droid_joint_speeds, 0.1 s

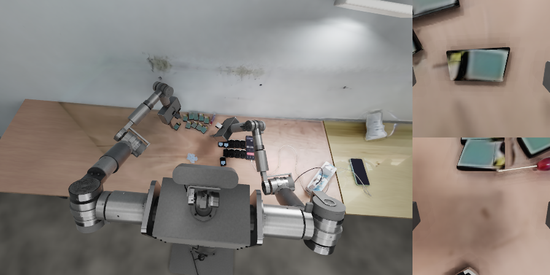R joints 135 -97 -101 -64 32 82 -47, 567 -21 61, 29 56 -77, 89 -46 0, 80. L joints -142 -91 130 -53 -44 94 81, 614 235 58, -9 -22 -97, -92 40 -1, 80. Camera -125 -10 1236, 48 3 -88, 9 -100 1

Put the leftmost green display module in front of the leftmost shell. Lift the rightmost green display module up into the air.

[0.10, -0.08, -0.03, 0.37, 0.02, -0.25, -0.11, 0.00, 0.01, 0.00, 0.00, -0.01, 0.00, -0.01, 0.00, 0.00]
